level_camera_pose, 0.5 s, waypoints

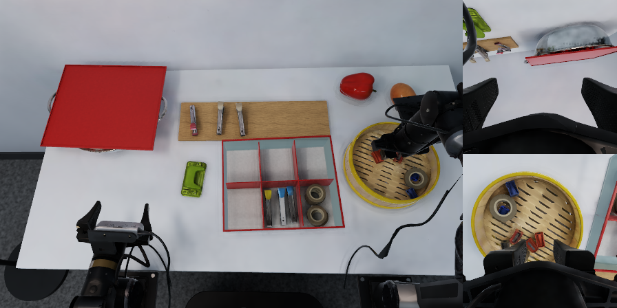R 340 729 298, 1 100 4, -99 2 -10, 40. L -282 709 168, -1 37 93, -99 -12 4, 100. Camera 854, -5 92 38, 100 5 0
R585682325501600504401502490040 L430677292499537593401488504100

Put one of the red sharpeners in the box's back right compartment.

R585703326500600500400500491039
